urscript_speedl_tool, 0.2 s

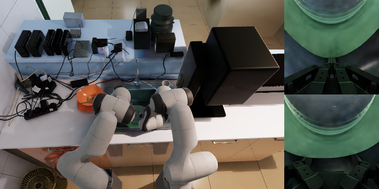R 63 1385 604, -10 99 9, 38 -5 93, 84. L -174 1364 704, -4 100 -1, -45 -3 -89, 1. Camera 1400, 1 85 53, 100 -1 0

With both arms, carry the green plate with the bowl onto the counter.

speedl(in_tool([-0.003, -0.003, 0.000, 0.00, 0.00, 0.00]), a=5) # right
rq_move(3) # right
speedl(in_tool([-0.002, -0.003, 0.008, 0.01, 0.07, 0.03]), a=5) # left
rq_move(255) # left
